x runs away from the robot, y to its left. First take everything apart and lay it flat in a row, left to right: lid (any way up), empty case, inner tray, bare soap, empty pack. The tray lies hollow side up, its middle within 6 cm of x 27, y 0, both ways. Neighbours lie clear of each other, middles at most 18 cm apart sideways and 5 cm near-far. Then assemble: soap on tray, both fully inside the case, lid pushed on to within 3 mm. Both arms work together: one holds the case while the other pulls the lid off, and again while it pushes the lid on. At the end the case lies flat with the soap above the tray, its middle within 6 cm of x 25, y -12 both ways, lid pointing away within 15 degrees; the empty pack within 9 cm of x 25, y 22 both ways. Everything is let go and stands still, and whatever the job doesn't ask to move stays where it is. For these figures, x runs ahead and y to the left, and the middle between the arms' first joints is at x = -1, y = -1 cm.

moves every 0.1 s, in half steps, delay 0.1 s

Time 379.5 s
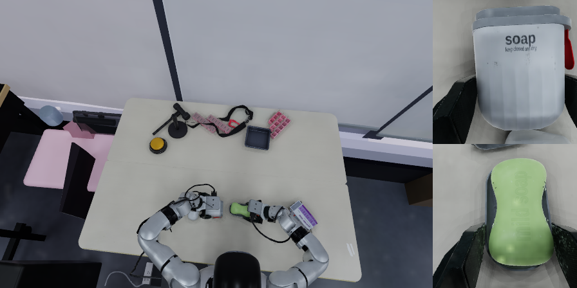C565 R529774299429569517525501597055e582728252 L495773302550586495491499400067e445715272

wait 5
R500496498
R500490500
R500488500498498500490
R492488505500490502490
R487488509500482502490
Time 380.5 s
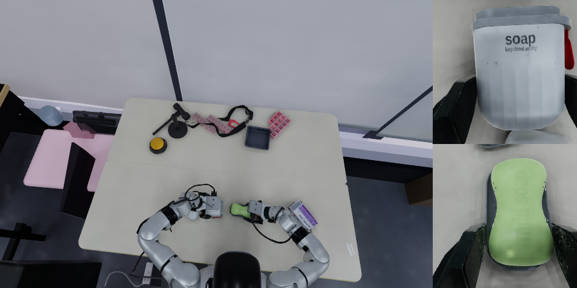C565 R529773299430570516524502597055e582727253 L495773302550586495491499400067e445715272

R483490512502476502490
R487494509502480500490
R487496507502488500490
R484496505502492502490
R478494506502494502490
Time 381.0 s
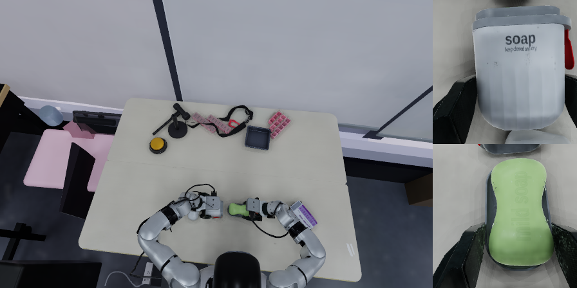C565 R526773300428569507512502599055e580727257 L495773302550586495491499400067e445715272

R479492508502494502490
R479492508502494502490
R483494508
R482494506
R480494506
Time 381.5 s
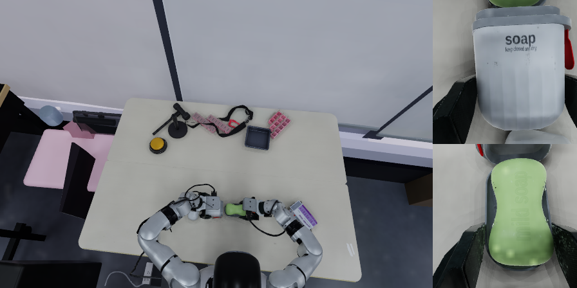C565 R523773300427569504508503600055e578728258 L495773302550586495491499400067e445715272

R478492506
R476492506
R476492506
R476492506
R478492506
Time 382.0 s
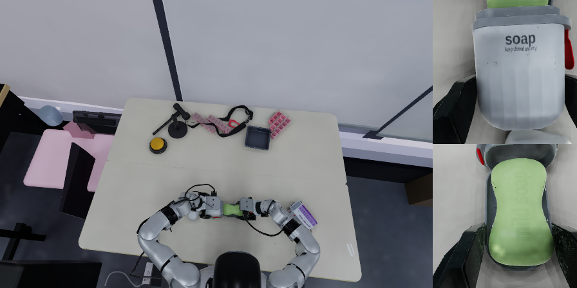C565 R520773300428569504508503600055e576729259 L495773302550586495491499400067e445715272

R478492506
R478494504
R476494504
R476494502
R476494502
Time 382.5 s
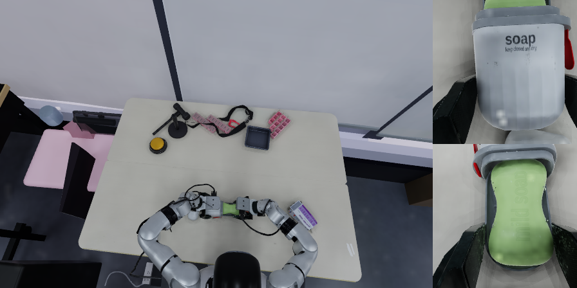C565 R516772301428569505509502600055e574729261 L495773302550586495491499400067e445715272

R476494502
R478496502
R478496504
R478496504
R478496504
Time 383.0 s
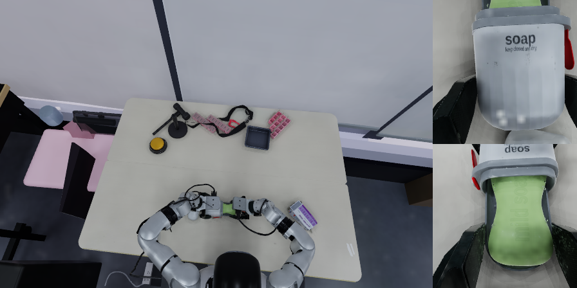C565 R513772301427569505508502600055e573730262 L495773302550586495491499400067e445715272

R480496504
R478496504
R478496502
R480496502
R486496503
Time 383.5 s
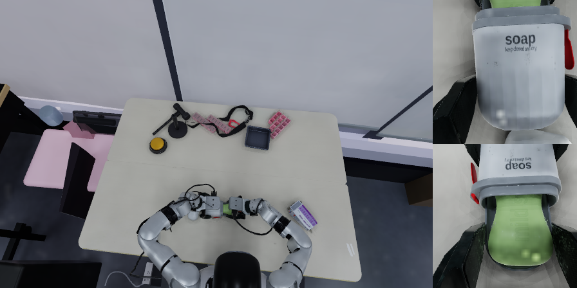C565 R510772301427569505508502600055e571730264 L495773302550586495491499400067e445715272

R490496501
R494496503
R494496501
R494496501
R494496503
R494496501
R494496501
R494496501
R494496501
R494496501
R494496501
R494496501
R496496500
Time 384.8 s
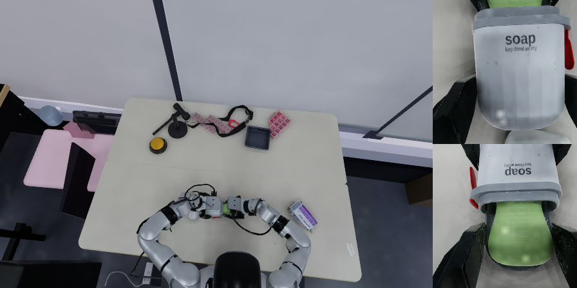C565 R508772301428569505508501600055e570730264 L495773302550586495491499400067e445715272

R498496502
R498496502
R498496502
R498496502
R498496502
R498496502
R498496502
R498496502
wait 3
R498498500500500500515
R498498500500500500515
R500500500500500500513
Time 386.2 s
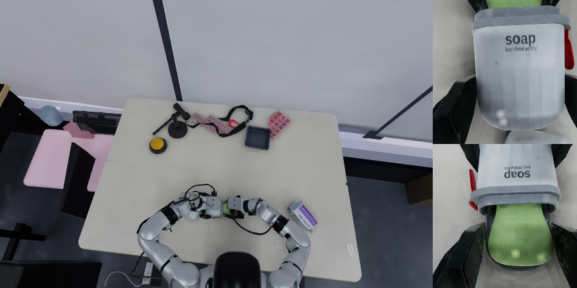C565 R508772302428569505508501600061e570730264 L495773302550586495491499400067e445715272

hold
hold
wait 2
R532498497
R560496495
R558494495
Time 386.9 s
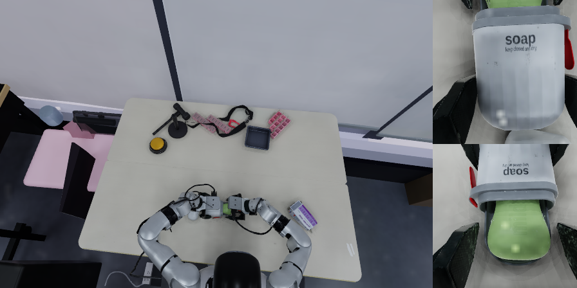C565 R511772302428569505508501600068e571729264 L495773302550586495491499400067e444715272

R532486495500498502513 L502482500499500484490
R516480497500498502513 L504462500497500468490
R514478497500500500508 L508444499496500456490
R510476499 L512434505498500452490
R506474499 L507436505498498452490
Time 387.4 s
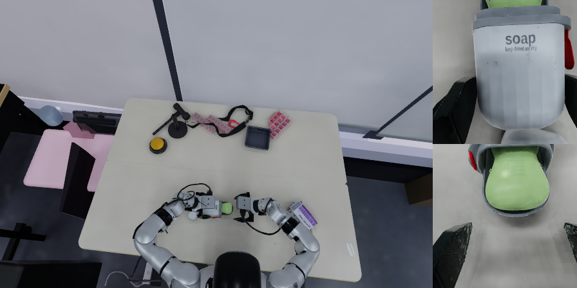C565 R518768301428569505507501600081e576726261 L495767301566575493492497400067e441715268

R506474501 L499438506500496452490
R500474502500502498500 L477450512502486456490
R492476503498504496500 L457460516504478459490
R478476502497506492500 L444466519505472461490
R470478503497510488500 L438466522507470463490
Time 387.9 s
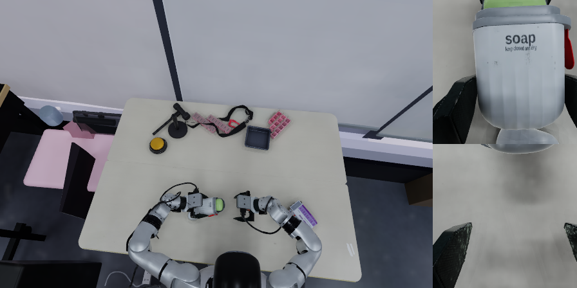C565 R517763301429570504507501600081e576724263 L490760301584555499501496400067e437716262

R458482502497510486500 L434466524509468467490
R454486502497512484500 L426472525507464471490
R446496499494512482500 L420478525508464481490
R444502497494514480500 L416484526507462489490
R458506498495512484500 L430486522506470495490
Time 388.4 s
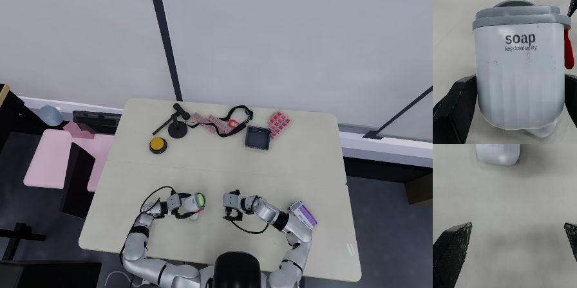C565 R505759301436576507513502599081e568722270 L476757304590538521524496403067e433718255

R460510500496514482500 L428492521504470498490
R448512501498514482500 L422494521504468500490
R445512497496512482500 L423496519502468502490
R454514502496516482500 L433494518502472502490
R458514504498516482500 L447494515502478502490
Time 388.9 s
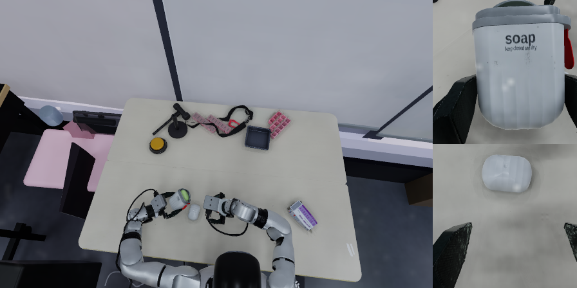C565 R492760299445583509519502598081e552723275 L461757308584537540544496410067e432717252

R456512500499512484500 L453496510502482502490
R472508505499510486500 L463496507502486502490
R480508506499510488500 L470496505502488502490
R480506504499508490500 L476496504502490502490
R482508506501506490500 L478496504502492502490
